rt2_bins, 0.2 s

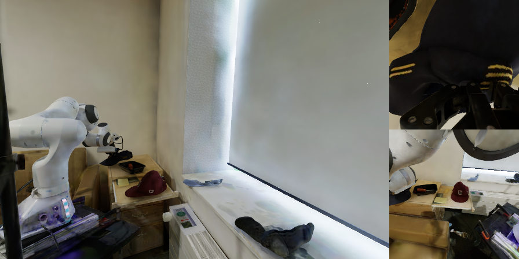R 713 524 121, 46 28 -84, -51 86 1, 17. Camera -380 -821 555, 88 46 -12, 46 -89 2

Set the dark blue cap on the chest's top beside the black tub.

0 128 128 118 128 128 128 254
